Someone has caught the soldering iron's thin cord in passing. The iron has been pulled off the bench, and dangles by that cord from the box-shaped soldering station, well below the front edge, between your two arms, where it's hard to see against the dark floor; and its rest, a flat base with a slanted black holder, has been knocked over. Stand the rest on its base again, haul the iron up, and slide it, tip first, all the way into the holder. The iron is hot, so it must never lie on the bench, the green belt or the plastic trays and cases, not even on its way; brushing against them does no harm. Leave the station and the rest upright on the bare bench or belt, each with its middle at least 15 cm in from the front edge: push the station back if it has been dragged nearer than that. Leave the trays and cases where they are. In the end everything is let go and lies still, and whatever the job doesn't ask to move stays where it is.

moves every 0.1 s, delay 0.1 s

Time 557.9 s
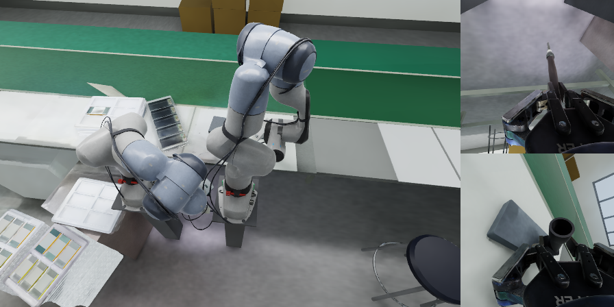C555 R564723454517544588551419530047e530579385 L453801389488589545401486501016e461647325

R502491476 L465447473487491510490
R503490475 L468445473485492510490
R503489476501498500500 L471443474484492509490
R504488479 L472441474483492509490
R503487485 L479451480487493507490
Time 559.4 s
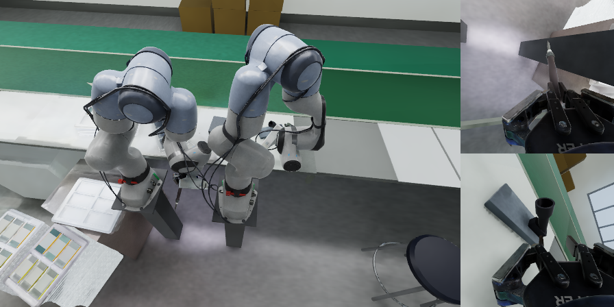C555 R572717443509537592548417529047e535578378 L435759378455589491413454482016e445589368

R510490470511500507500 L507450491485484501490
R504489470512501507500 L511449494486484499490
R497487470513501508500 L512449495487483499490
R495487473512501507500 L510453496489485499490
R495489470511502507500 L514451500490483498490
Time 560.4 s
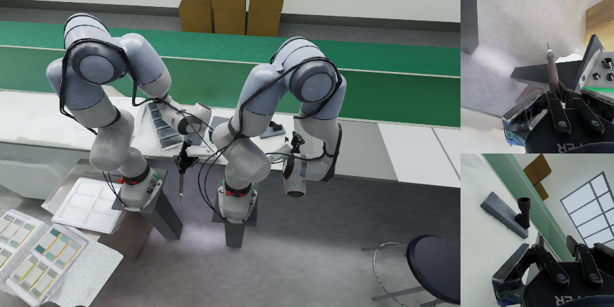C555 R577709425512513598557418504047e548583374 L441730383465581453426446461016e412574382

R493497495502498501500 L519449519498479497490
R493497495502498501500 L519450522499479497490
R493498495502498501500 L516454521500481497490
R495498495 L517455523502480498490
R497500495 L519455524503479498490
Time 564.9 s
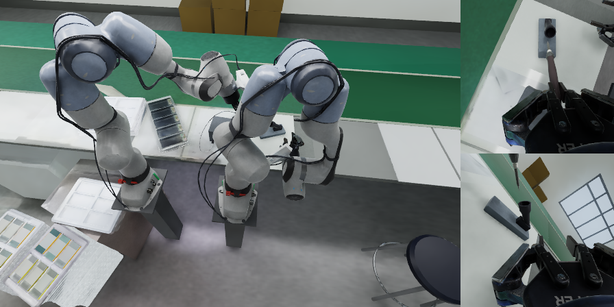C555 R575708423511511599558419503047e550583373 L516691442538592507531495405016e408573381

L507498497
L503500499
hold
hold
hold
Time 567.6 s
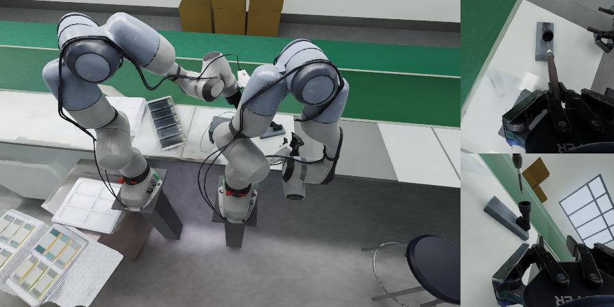C555 R575708424511511599558419503047e550583373 L518692441540592505533491406016e411574382

L516509502
L516509503
L517509503
L516508504
L516508504
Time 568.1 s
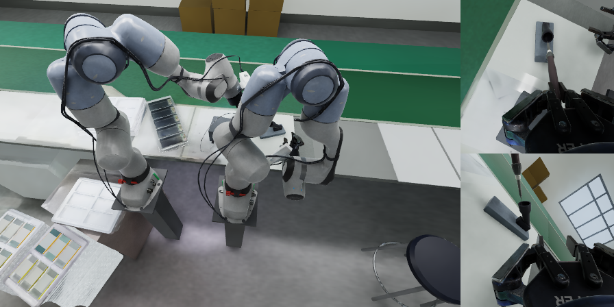C555 R575708424511511599558419503047e550583373 L520694441539592505533491406016e414574383

L517508504
L516508504502501498490
L517508504502501498490
L517509504503501499490
L516508504503501499490
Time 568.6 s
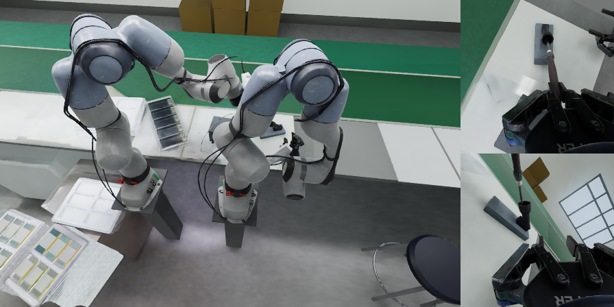C555 R575708423511511599558419503047e550583373 L523696442540592504532490406016e417575383

L516509504503501499490
L516509504
L515509504
L516509505
L516509505
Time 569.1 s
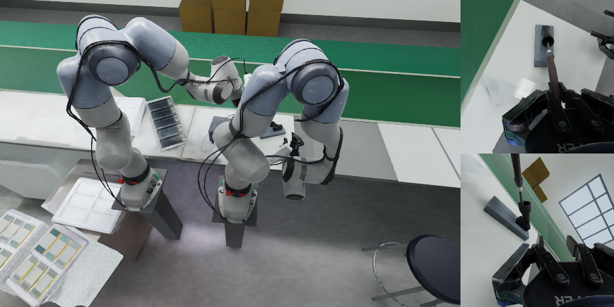C555 R575708423511511599558419503047e550583373 L525698442540592504532490406016e420576384

L516508505
L516509505
L516509504
L515509504
L515509504
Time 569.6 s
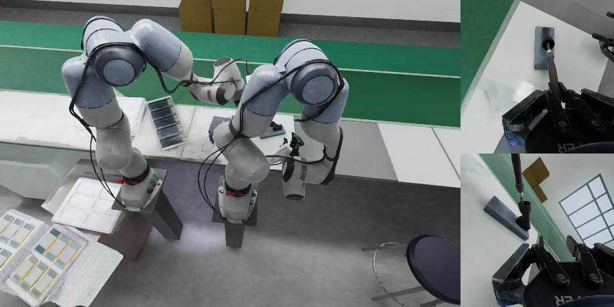C555 R575708423511511599558419503047e550583373 L528699443540592504532490406016e423578385

L515509505
L515509505
L515510505
L515510505
L514510504
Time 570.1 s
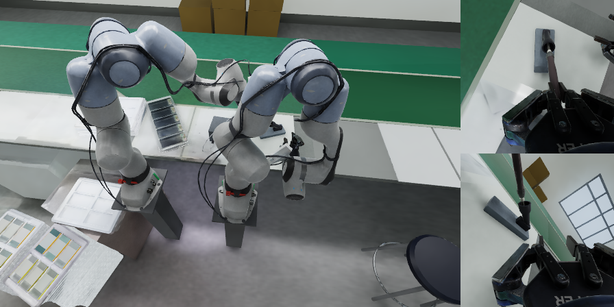C555 R575708423511511599558419503047e550583373 L531701444540592504532490406016e426579386

L515510504
L515510504
L514510504
L514510505
L515511505
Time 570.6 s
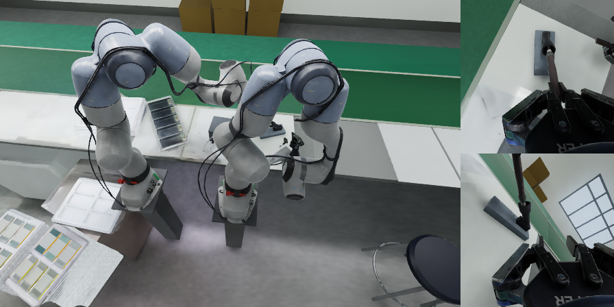C555 R575708423511511599558419503047e550583373 L533703444540592504532490406016e429580386

L514510505
L514510505
L514510505
L514510505
L514510505
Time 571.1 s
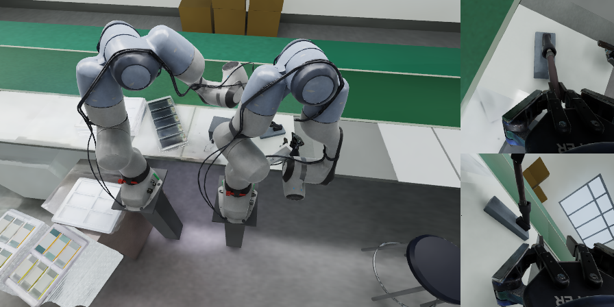C555 R575708423511511599558419503047e550583373 L536704445540592504532490406016e432582387

L515511505
L514510505
L514510505
L514510506
L513510505
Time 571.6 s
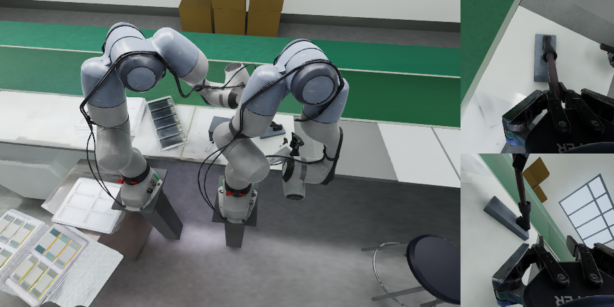C555 R575708423511511599558419503047e550583373 L538706446540592505532491406016e435583388

L514511505
L514511505
L514511504
L512509504
L510508503
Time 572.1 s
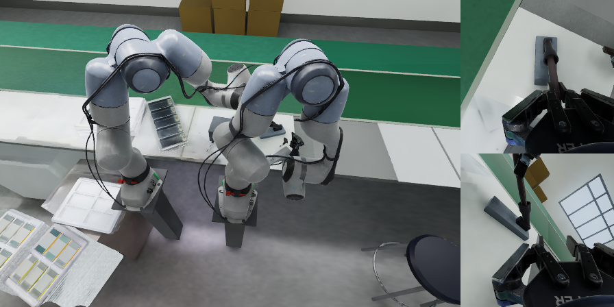C555 R575708423511511599558419503047e550583373 L541708447540592505532491406016e437585389

L500500500500500500490
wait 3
L500500500500500500540
L500500500500500500540
L500500500500500500540
L500500500500500500536
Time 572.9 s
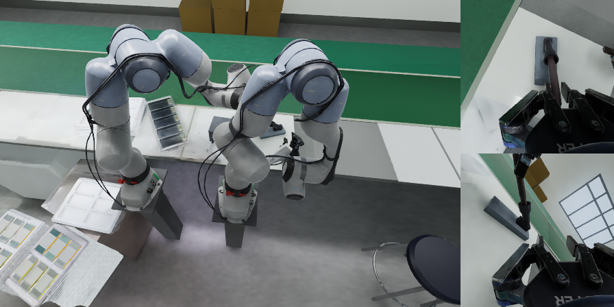C555 R575708423511511599558419503047e550583373 L541708447540592505532491406032e437585389

L500500499500500500524
L500500499500500500512
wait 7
L499494500
L498488500
L496470501
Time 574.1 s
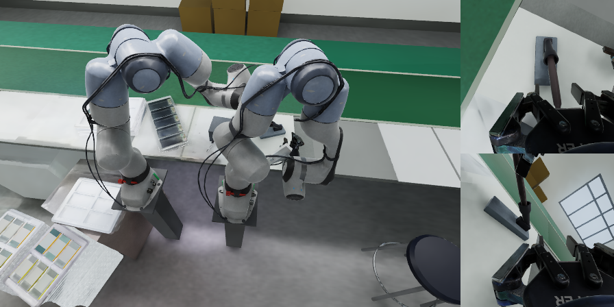C555 R575708423511511599558419503047e550583373 L541707447540592505532491406062e436584388

L493453502
L489438503
L486431503
L486439502
L487451500
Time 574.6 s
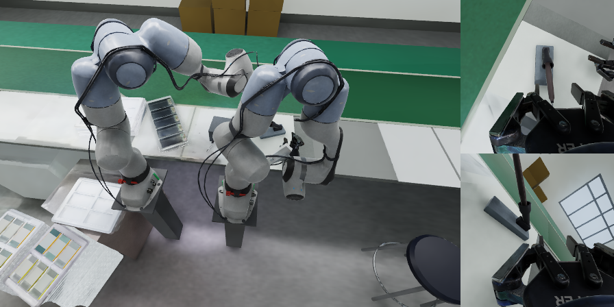C555 R575708423511511599558419503047e550583373 L540690448541591504533490406062e428580386

L490473499
L493490499
L495500500
L496504500
L496504500
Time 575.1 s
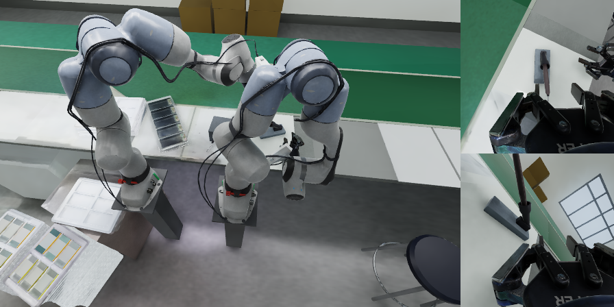C555 R575708423511511599558419503047e550583373 L538679448542591504532489406062e421577385

L496504501
L496504501
L497503500
L499502500
hold
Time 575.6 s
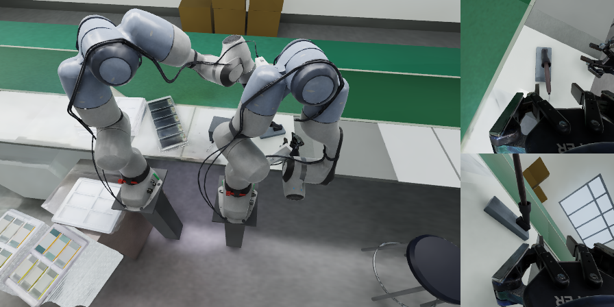C555 R575708423511511599558419503047e550583373 L537680448540592505533491406062e421577384

hold
hold
hold
hold
hold
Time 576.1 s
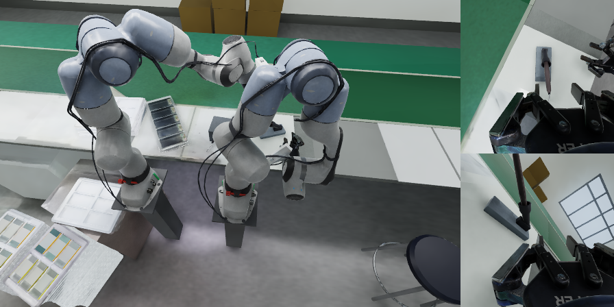C555 R575708423511511599558419503047e550583373 L537680448540592505532491406062e421577384

hold
hold
hold
hold
hold
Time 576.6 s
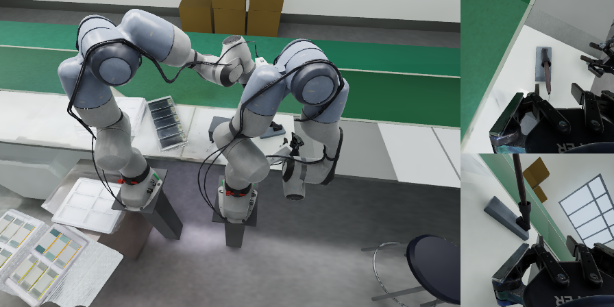C555 R575708423511511599558419503047e550583373 L537680448540592505532491406062e421577384

hold
hold
hold
hold
hold
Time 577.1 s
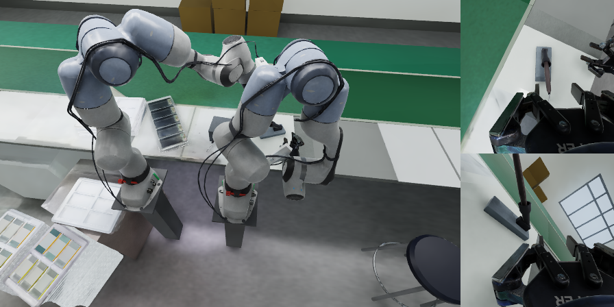C555 R575708423511511599558419503047e550583373 L537680448540592505532491406062e421577384

done
